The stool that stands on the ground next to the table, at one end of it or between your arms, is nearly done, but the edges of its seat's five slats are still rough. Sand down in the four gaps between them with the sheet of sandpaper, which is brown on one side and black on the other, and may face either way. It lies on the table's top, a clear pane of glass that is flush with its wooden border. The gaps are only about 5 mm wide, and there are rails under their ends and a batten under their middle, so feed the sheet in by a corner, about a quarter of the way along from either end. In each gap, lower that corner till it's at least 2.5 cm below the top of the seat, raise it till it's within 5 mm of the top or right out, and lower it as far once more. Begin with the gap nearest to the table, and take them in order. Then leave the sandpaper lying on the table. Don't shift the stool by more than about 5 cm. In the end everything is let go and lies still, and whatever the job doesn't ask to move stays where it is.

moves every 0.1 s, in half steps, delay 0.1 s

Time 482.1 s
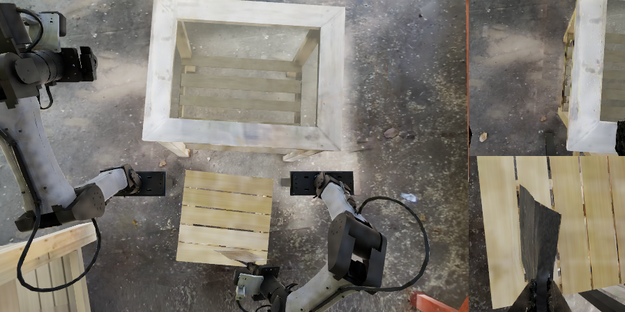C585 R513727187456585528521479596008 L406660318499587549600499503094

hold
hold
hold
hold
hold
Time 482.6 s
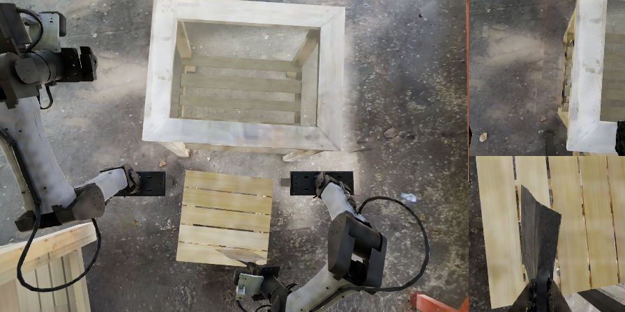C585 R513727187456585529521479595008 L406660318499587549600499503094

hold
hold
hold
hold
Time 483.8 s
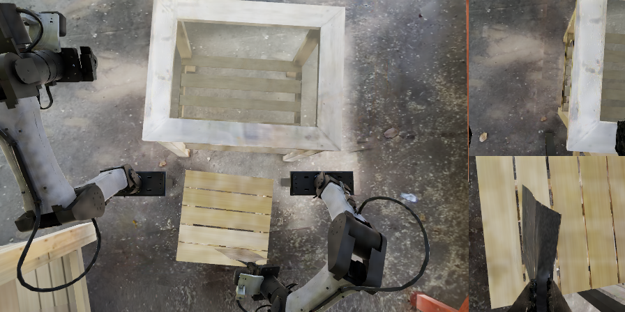C585 R513727187456585529521479595008 L406660318499587549600499503094

hold
hold
hold
hold
hold
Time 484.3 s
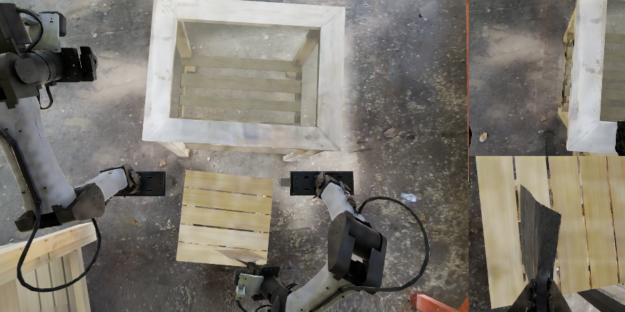C585 R513727187456585529521479595008 L406660318499587549600499503094

hold
hold
hold
hold
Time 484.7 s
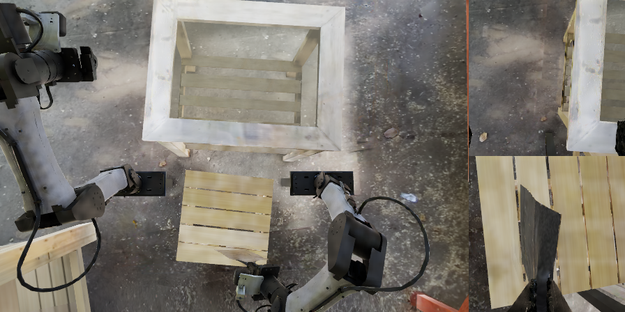C585 R513727187456585529521479595008 L406660318499587549600499503094

hold
R501500502
hold
hold
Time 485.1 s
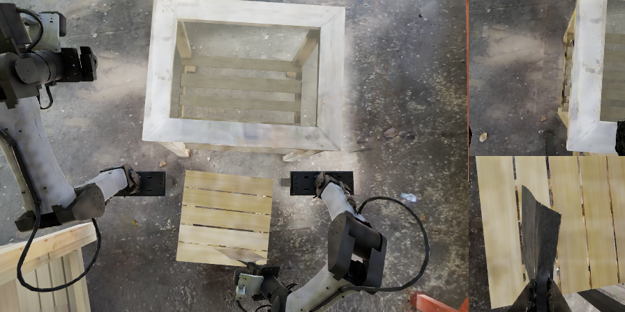C585 R513727187456585529521479595008 L406660318499587549600499503094

R502500504
R502500504
R502502505
R501502506
R501502506
R502502505
R502502505
R502500505
R502500504
hold
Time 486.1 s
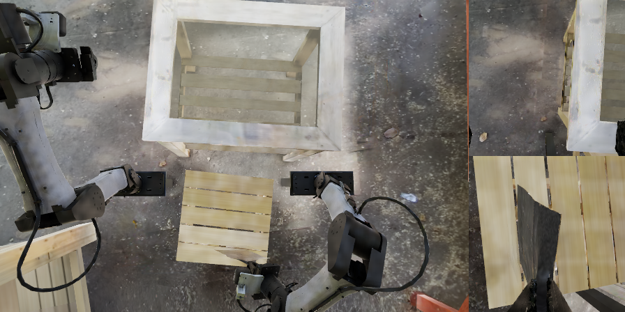C585 R513728188457585529521478595008 L406660318499587549600499503094

R499496498
R499496498
R498496496
R498494496
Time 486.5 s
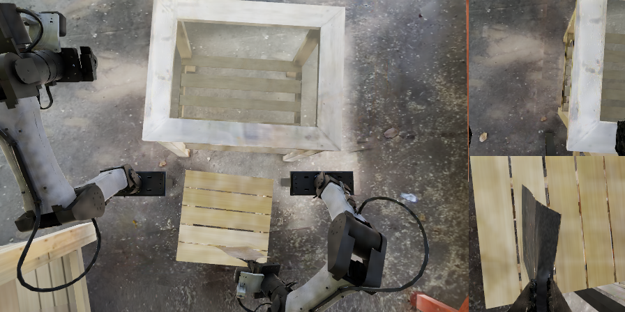C585 R513728188457585530521477595008 L406660318499587549600499503094

R498494495
R498494495
R498494495
R498496496
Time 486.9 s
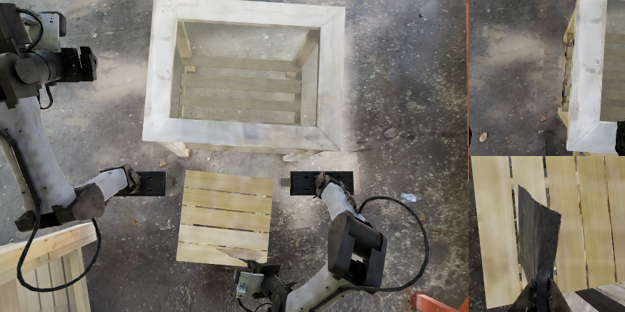C585 R513728188456585529521478595008 L406660318499587549600499503094

hold
hold
hold
hold
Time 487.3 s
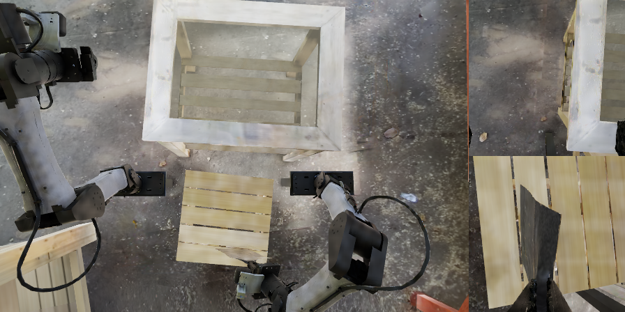C585 R513727188456585529521479595008 L406660318499587549600499503094

hold
hold
hold
hold
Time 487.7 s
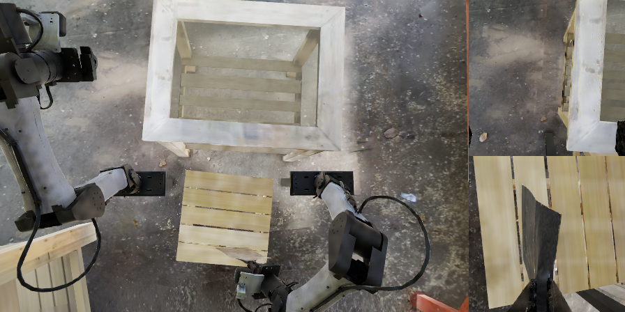C585 R513727188456585529521479595008 L406660318499587549600499503094

hold
hold
hold
hold
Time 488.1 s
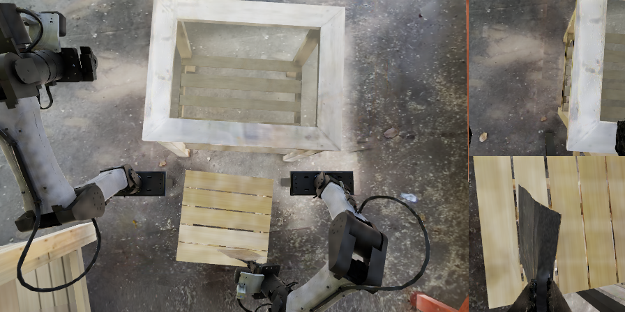C585 R513727188456585529521479595008 L406660318499587549600499503094

hold
hold
hold
hold
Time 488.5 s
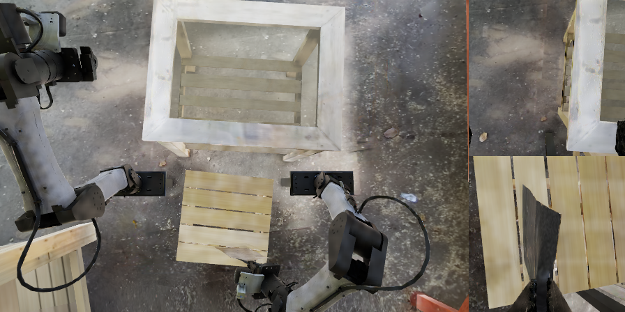C585 R513727188456585529521479595008 L406660318499587549600499503094

hold
hold
hold
hold
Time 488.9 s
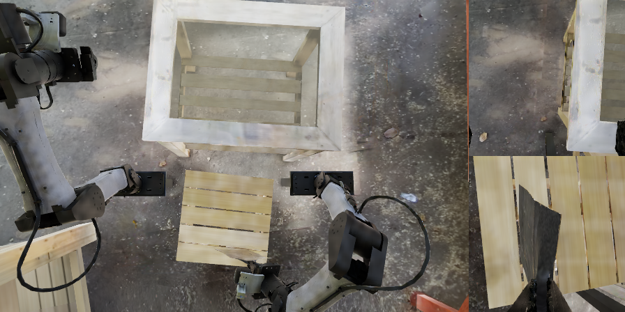C585 R513727188456585529521479595008 L406660318499587549600499503094

hold
hold
hold
hold
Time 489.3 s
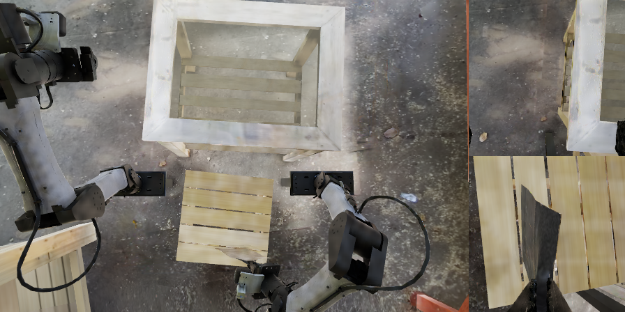C585 R513727188456585529521479595008 L406660318499587549600499503094

hold
hold
hold
hold
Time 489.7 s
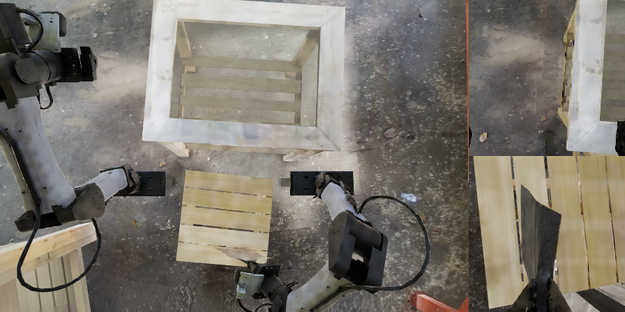C585 R513727188456585529521479595008 L406660318499587549600499503094

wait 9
R499500498
hold
R498500496
R498500496
R498500495
R498500495
R498500495
R498500495
R498500496
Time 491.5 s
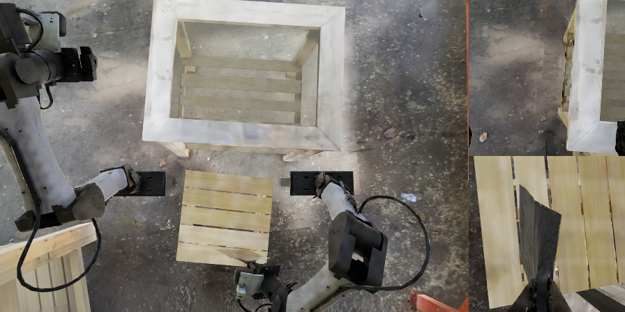C585 R513727188456585528521479595008 L406660318499587549600499503094

hold
hold
R501504502
R501504502
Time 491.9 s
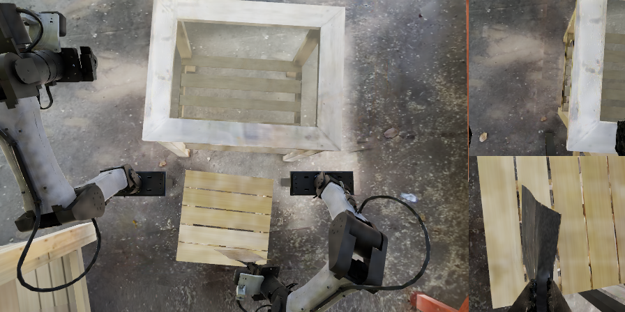C585 R512727187456585527521480596008 L406660318499587549600499503094

R503504501
R503506503
R502506504
R502506505
R502506504
R502506504
R502506504
R502504504
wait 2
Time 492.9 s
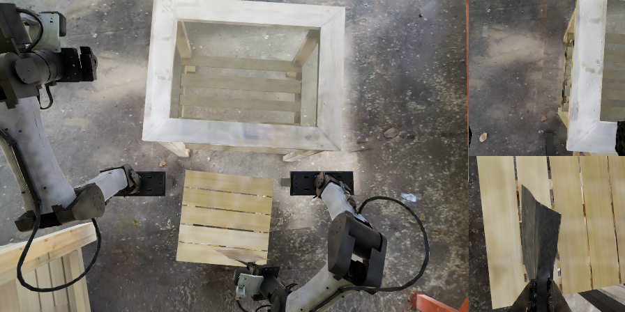C585 R513727187456585528521480596008 L406660318499587549600499503094

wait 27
R501500502
R501500502
R502500504
hold
R499496503
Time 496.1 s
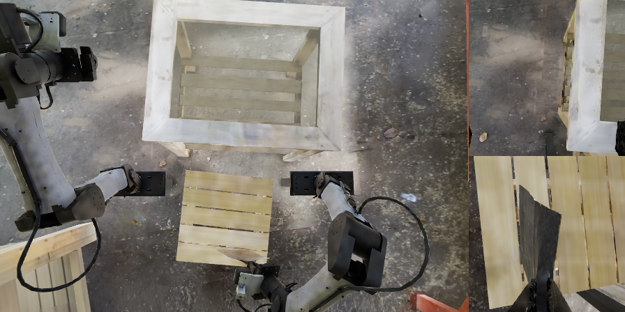C585 R513728188457585529521478595008 L406660318499587549600499503094

R498494501
R498494501
R499494498
R497492497
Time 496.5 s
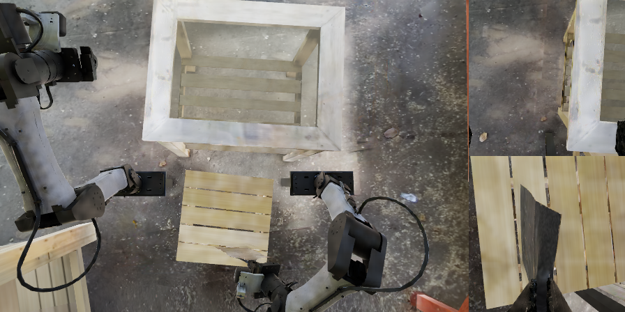C585 R513728188457585530521477595008 L406660318499587549600499503094

R496492495
R498492496
R498492496
R497492497
R497492497
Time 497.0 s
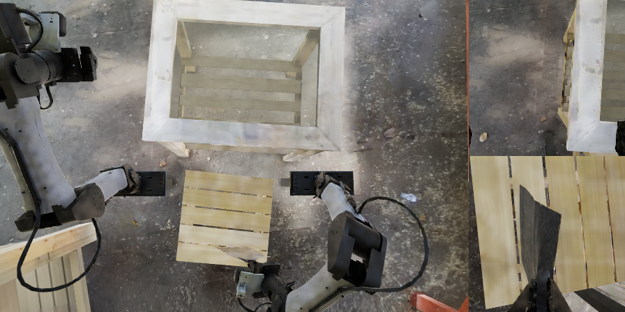C585 R513728188457585530521477595008 L406660318499587549600499503094

R498492496
R498492496
R498492496
R497494497
R498496496
hold
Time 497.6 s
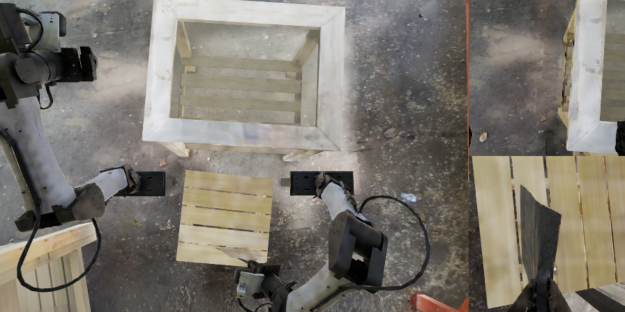C585 R513727188456585529521479595008 L406660318499587549600499503094

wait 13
R498500496
R498500495
R498500495
R497500493
R499500492
R499500492
R499500492
R497500493
R498502495
R500504500
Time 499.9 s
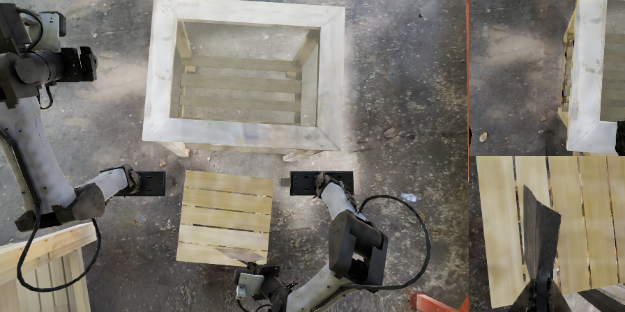C585 R513726187456585528521480596008 L406660318499587549600499503094

R501508502
R502508504
R502508504
R502506504
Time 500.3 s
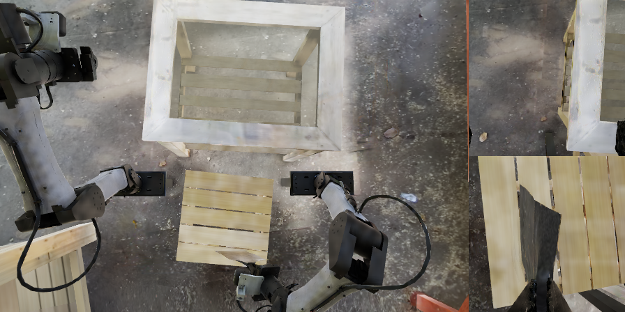C585 R513727187456585528521480596008 L406660318499587549600499503094

R501506502
hold
hold
hold
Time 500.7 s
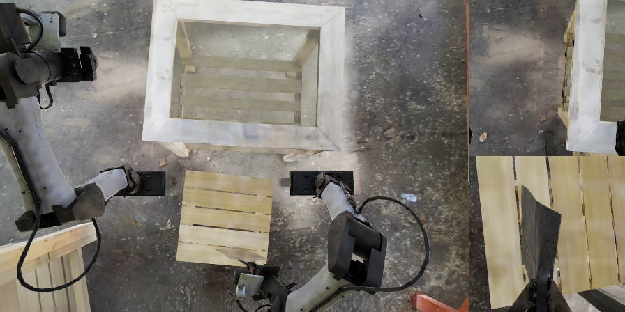C585 R513727187456585529521479595008 L406660318499587549600499503094

hold
hold
hold
hold
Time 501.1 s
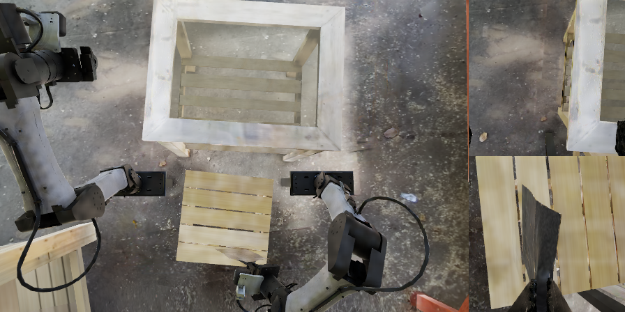C585 R513727187456585529521479595008 L406660318499587549600499503094

hold
hold
hold
hold
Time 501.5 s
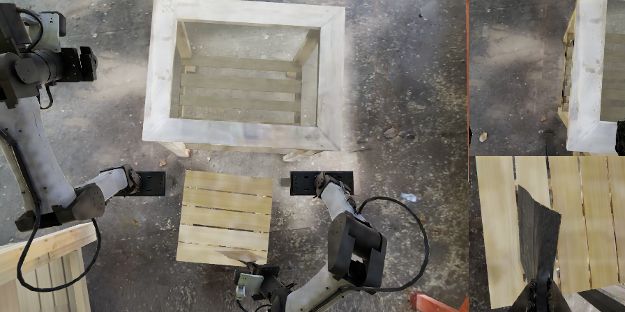C585 R513727187456585528521479595008 L406660318499587549600499503094

hold
hold
hold
hold
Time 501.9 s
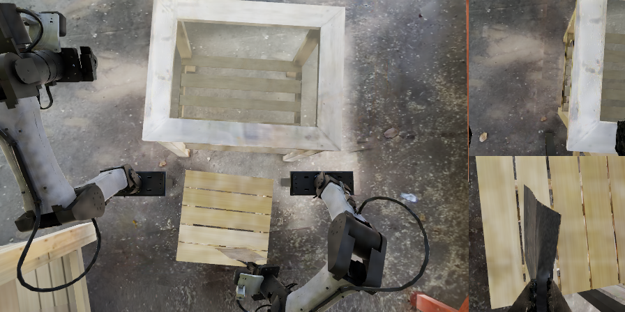C585 R513727187456585528521479595008 L406660318499587549600499503094

hold
hold
hold
hold
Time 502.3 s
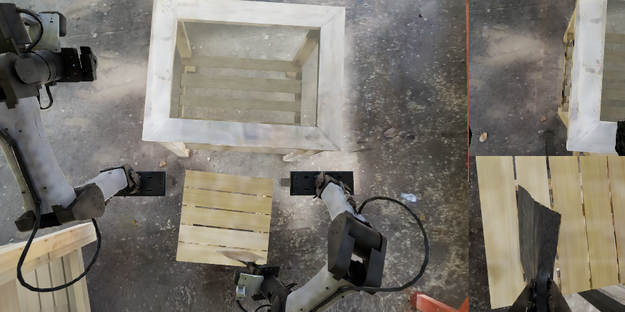C585 R513727187456585528521479595008 L406660318499587549600499503094

hold
hold
hold
hold
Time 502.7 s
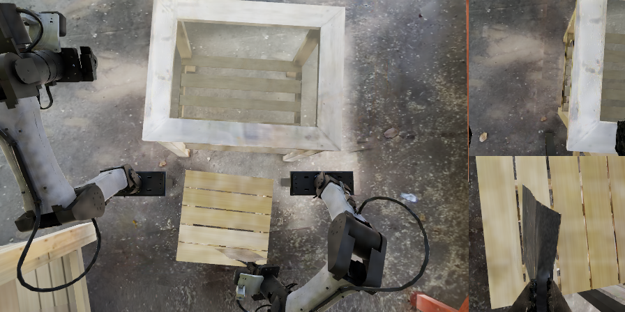C585 R513727187456585528521479595008 L406660318499587549600499503094

hold
hold
hold
hold
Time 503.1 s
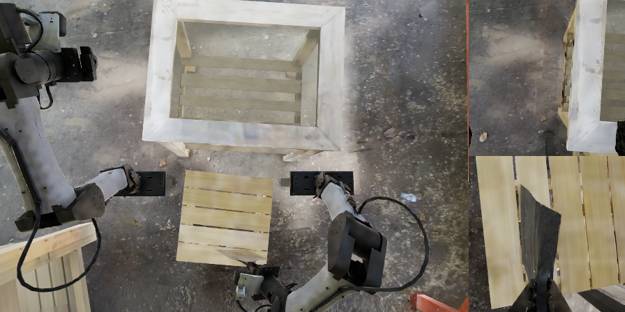C585 R513727187456585528521479595008 L406660318499587549600499503094

hold
hold
hold
hold
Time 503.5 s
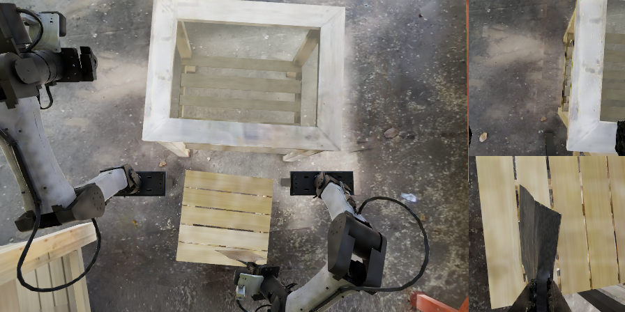C585 R513727187456585528521479595008 L406660318499587549600499503094

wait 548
R500518500
R500532500
R500542500
R500546500
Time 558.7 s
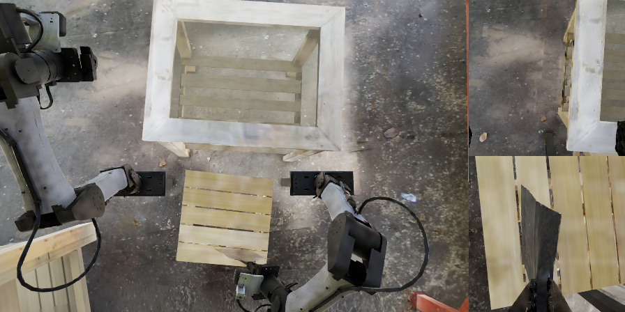C585 R513729187456585529521479595008 L406660318499587549600499503094

R499544498
R498538496
R498534495
R498534496
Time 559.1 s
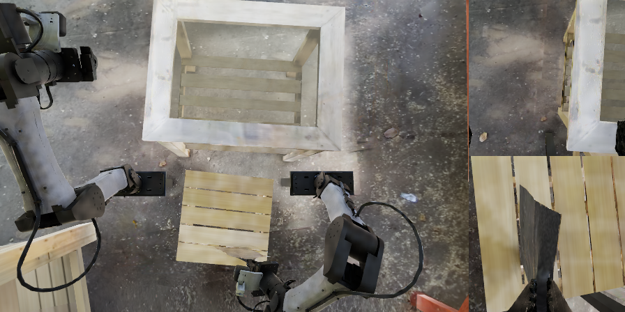C585 R513733188456585529521479595008 L406660318499587549600499503094

R499534498
R500532500
R500524500
R499518498
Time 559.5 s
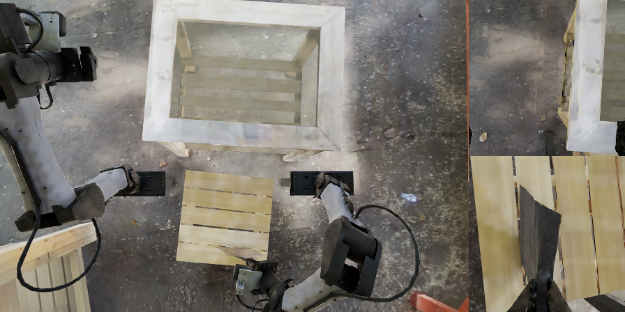C585 R513736187456585529521479595008 L406660318499587549600499503094

R501514497
R502514499
R500514500
R500514500
R500514500
R502512499
R501508502
